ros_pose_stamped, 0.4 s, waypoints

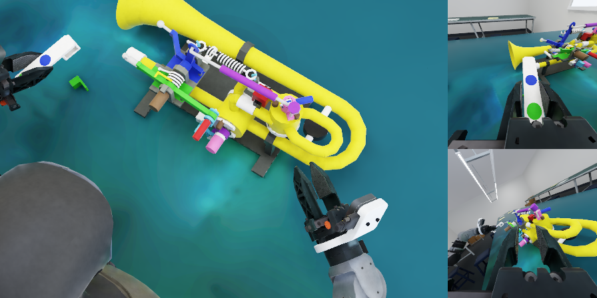R 289 -178 185, 68 71 15, 68 -55 -50, 26. L 305 263 157, 82 -45 -35, -47 -88 3, 24. Camera 6 -175 949, 33 14 -93, 40 -92 0
right_pose: {position: {x: 0.2889, y: -0.1775, z: 0.1849}, orientation: {x: -0.646, y: -0.092, z: -0.596, w: 0.468}}
right_gripper: {position: 0.0258}
left_pose: {position: {x: 0.3051, y: 0.2628, z: 0.1569}, orientation: {x: 0.798, y: -0.190, z: 0.552, w: 0.149}}
left_gripper: {position: 0.0239}

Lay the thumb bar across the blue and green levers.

right_pose: {position: {x: 0.2888, y: -0.1775, z: 0.1852}, orientation: {x: -0.646, y: -0.092, z: -0.596, w: 0.468}}
right_gripper: {position: 0.0257}
left_pose: {position: {x: 0.3758, y: 0.1963, z: 0.1822}, orientation: {x: 0.832, y: -0.100, z: 0.545, w: 0.034}}
left_gripper: {position: 0.0056}
